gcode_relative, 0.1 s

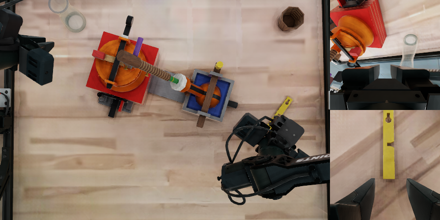R -33 -261 42, 37 -28 -88, -60 -80 0, 34. L 163 261 204, 39 -50 -78, 49 83 -28, 20. Camera -4 4 865, 4 1 -100, -1 -100 -1

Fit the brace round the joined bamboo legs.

T1 G91 G1 X0.0 Y0.0 Z0.0 A-0.5 B0.0 C0.6 S34.6
T2 G91 G1 X0.0 Y0.0 Z0.0 A0.0 B0.0 C0.0 S20.5
